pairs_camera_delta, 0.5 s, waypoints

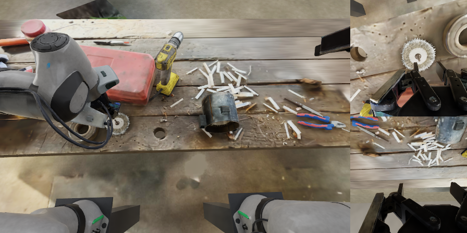R 351 -141 379, -1 -11 99, -100 0 -1, 88. L -252 -6 651, -3 41 91, -98 -17 4, 40. Camera 698, 2 -42 -91

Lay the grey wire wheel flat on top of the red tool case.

L: position x=+8 y=+25 z=+69 rotation rx=-0.3 ry=+0.2 rz=-0.6 grip=-1
